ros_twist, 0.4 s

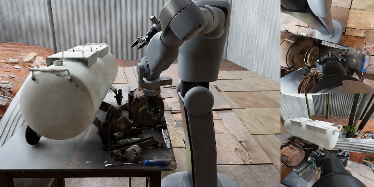R 304 -462 343, 76 30 -58, 37 -93 1, 102. L 221 180 66, -9 -19 -98, -26 95 -16, 11. Camera 327 1257 572, -4 -95 -30, -100 4 0

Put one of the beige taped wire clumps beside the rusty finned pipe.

right_twist: {linear: {x: 0.000, y: 0.000, z: 0.000}, angular: {x: 0.00, y: 0.00, z: 0.00}}
right_gripper: {position: 0.102}
left_twist: {linear: {x: -0.001, y: -0.001, z: -0.064}, angular: {x: 0.00, y: -0.01, z: 0.00}}
left_gripper: {position: 0.000}
